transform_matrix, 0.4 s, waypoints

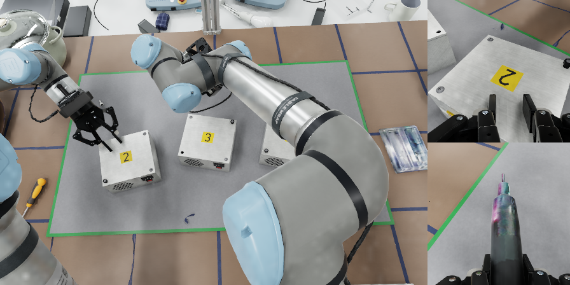R 712 -8 83, 28 -49 -83, -88 -48 -1, 35. L 509 292 96, -59 -56 -59, -69 73 0, 32. Camera 180 -21 815, 41 3 -91, -3 -100 -4
right matrix: 0.390 -0.877 0.280 0.712 -0.729 -0.480 -0.488 -0.008 0.562 -0.014 -0.827 0.083; gripper: 0.035
left matrix: -0.428 -0.688 -0.586 0.509 -0.402 0.725 -0.558 0.292 0.809 -0.003 -0.587 0.096; gripper: 0.032

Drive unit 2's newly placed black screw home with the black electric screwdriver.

right matrix: 0.351 -0.920 0.174 0.641 -0.900 -0.383 -0.210 0.064 0.260 -0.083 -0.962 0.229; gripper: 0.000
left matrix: -0.433 -0.683 -0.589 0.509 -0.398 0.731 -0.554 0.292 0.809 -0.005 -0.588 0.096
